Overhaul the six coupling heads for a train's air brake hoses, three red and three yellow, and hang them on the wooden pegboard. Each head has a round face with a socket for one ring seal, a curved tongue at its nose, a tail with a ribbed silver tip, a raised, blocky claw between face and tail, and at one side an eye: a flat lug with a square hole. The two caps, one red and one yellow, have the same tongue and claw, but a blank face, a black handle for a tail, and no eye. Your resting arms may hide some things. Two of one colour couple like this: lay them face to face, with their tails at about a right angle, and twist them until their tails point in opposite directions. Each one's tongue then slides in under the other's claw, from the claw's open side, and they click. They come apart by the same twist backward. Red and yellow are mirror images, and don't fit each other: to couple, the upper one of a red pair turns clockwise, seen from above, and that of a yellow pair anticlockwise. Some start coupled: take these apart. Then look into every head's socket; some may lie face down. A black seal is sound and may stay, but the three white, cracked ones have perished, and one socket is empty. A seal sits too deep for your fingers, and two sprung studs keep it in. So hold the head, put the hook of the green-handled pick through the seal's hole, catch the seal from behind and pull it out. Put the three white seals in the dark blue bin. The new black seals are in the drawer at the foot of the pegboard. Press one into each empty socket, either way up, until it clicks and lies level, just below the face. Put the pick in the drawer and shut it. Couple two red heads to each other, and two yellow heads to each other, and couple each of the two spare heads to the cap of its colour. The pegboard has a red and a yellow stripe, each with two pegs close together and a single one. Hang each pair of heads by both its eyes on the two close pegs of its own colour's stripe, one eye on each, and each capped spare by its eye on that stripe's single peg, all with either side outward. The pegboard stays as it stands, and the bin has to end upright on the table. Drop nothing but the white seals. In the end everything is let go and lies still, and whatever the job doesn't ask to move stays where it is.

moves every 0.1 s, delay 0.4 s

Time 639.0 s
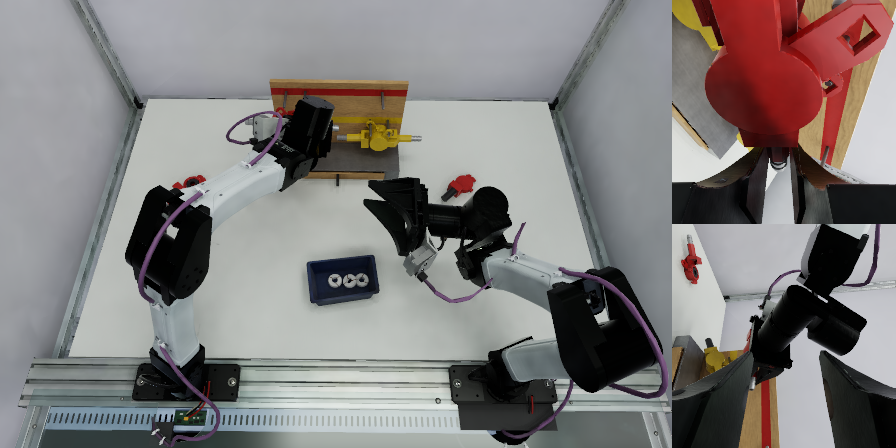C560 R513670363401491506509400502055 L494688421502551586510414551017

hold
hold
L501501501500499499490
L502501502500498499490
L502501503
L501500503
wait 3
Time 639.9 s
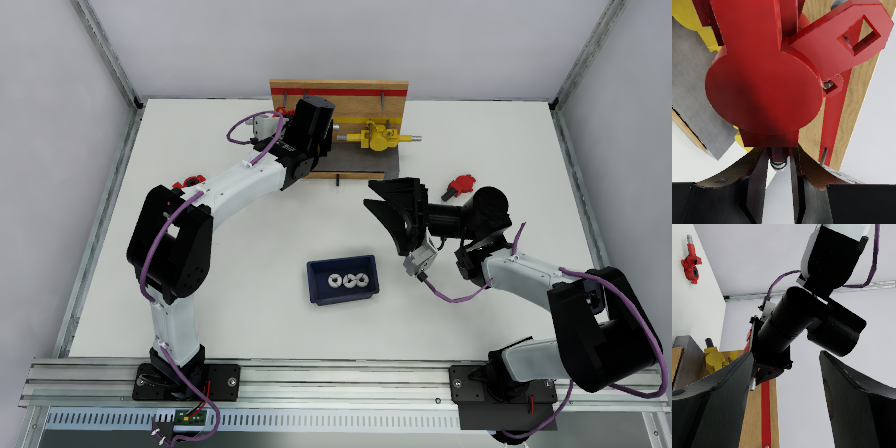C560 R513670363401491506509400502055 L494688422501551586508414551017

hold
hold
hold
hold
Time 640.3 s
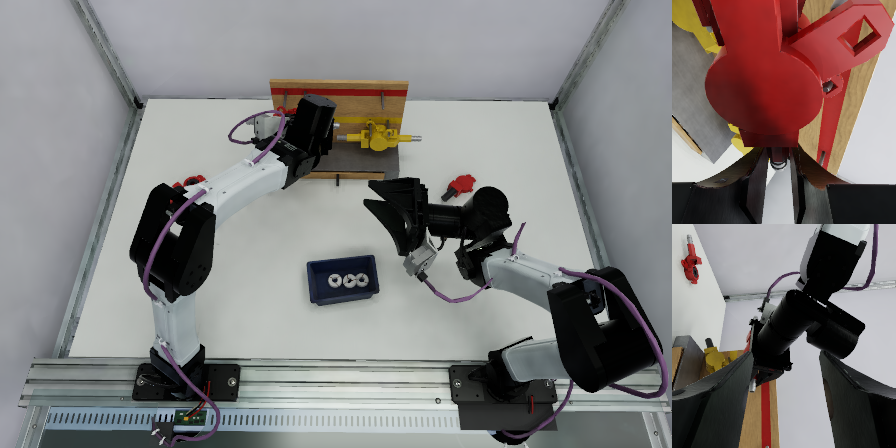C560 R513670363401491506509400502055 L494688423500551586507414551017

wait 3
L501500500
L502500501
L502501503502500500490
L502501505505501500490
L502502507509501500490
L502503509513501500490
L502503510516501501490
L502503510516501501490
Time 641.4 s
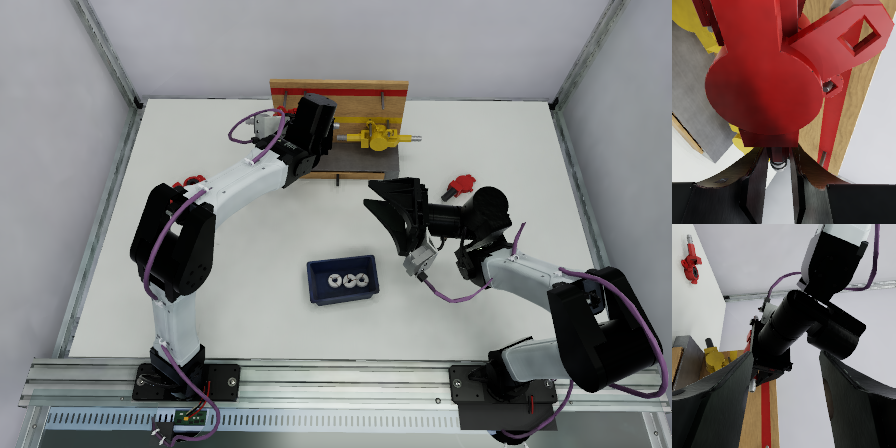C560 R513670363401491506509400502055 L494688423500551586508414551017

L502503510517501502490
L502503510517501502490
L502503509517501502490
L502502508517501502490
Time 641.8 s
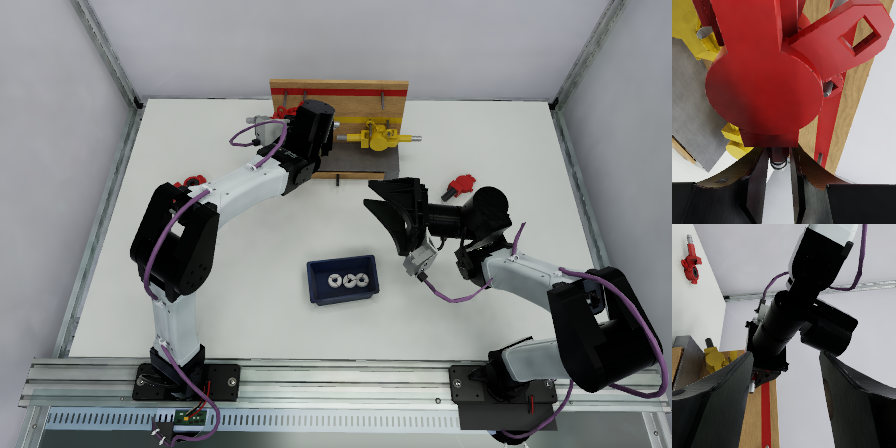C560 R513670363401491506509400502055 L494688425501542591507409542017

L502502508516502502490
L502502507516502502490
L502501505514502502490
L501501504512502502490
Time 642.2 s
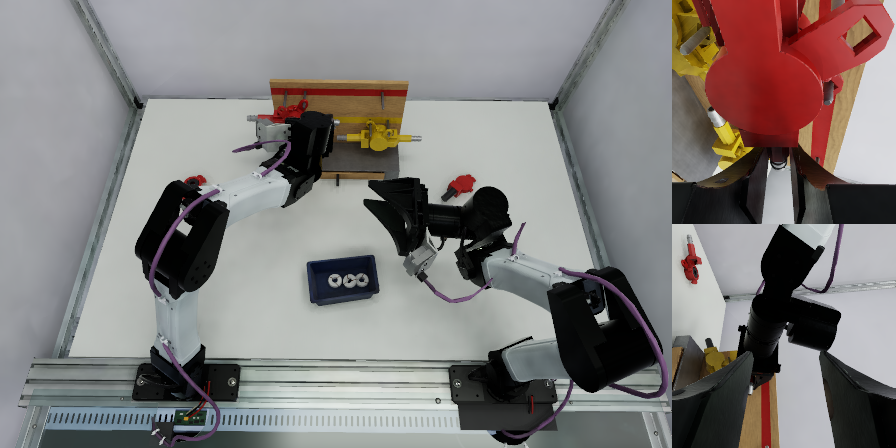C560 R513670363401491506509400502055 L494689428500528596508404528017

L501500502508502502490
L501500500505503502490
L501500499504503502490
L501500498503503501490
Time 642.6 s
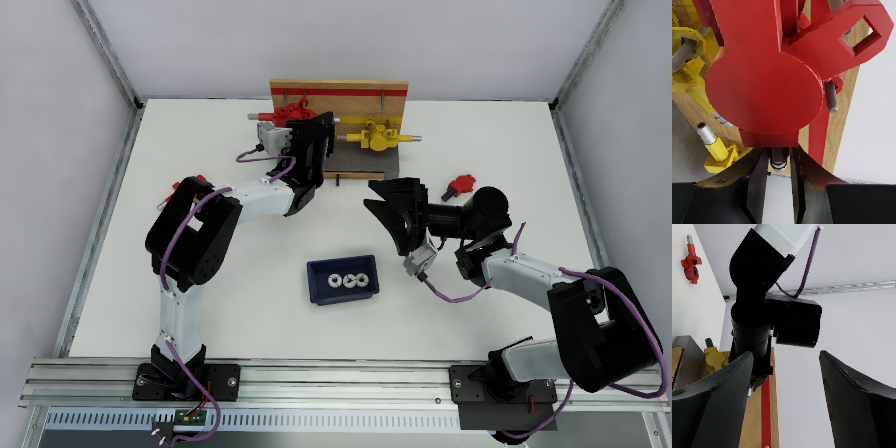C560 R513670363401491506509400502055 L494690430498517599508402517017

L501500498503503501490
L501499498502503501490
hold
hold
